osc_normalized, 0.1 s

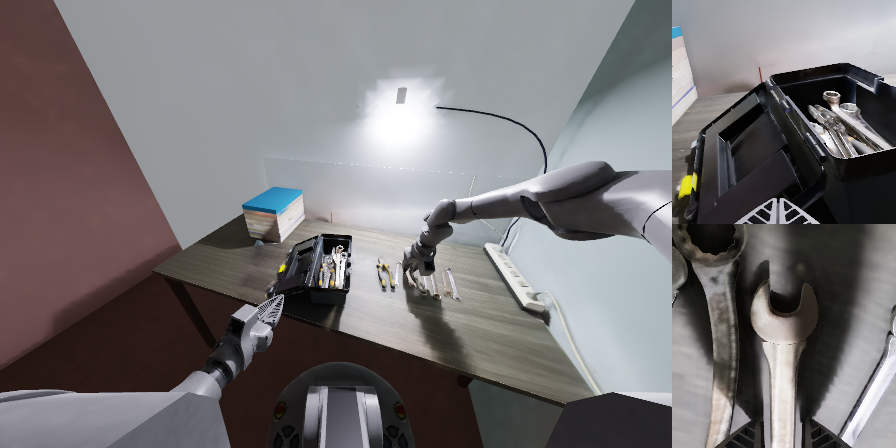R 521 -314 23, 34 -1 -94, 0 100 -1, 21. L 280 201 130, 93 -25 -28, -30 -95 -14, 0. Base. Camera -120 25 652, 86 0 -51, 0 -100 1

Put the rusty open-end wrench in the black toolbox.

[-0.003, 0.000, 0.047, 0.000, 0.000, 0.000, 1.00, 0.000, 0.000, 0.000, 0.000, 0.000, 0.000, 1.00, 0.000, 0.000, 0.000]
